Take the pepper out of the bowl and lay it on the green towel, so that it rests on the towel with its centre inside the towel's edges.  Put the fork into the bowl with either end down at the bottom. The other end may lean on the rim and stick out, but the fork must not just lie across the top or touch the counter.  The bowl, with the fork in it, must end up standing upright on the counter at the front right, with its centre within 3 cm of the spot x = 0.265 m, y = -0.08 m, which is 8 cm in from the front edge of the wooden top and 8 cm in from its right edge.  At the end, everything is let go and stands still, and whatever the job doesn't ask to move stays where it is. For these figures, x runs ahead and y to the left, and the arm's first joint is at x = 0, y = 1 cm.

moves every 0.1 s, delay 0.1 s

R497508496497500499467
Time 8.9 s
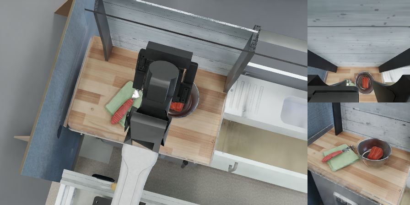C579 R503798326521565573596501472074

R495517492495501498467
R492538489489502495482
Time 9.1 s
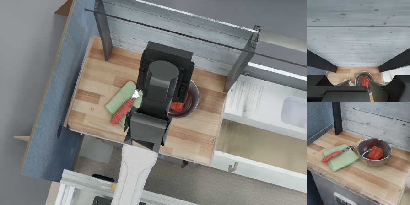C579 R502798326521565573596500472049

R488560487482502494500
R488575486477504493500
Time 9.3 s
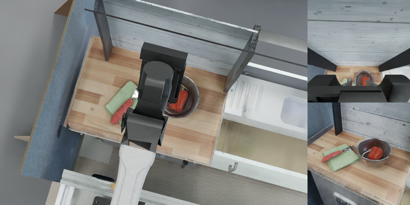C579 R500802325522567571596497473041

R491581487475505491500
R493579487476506491500
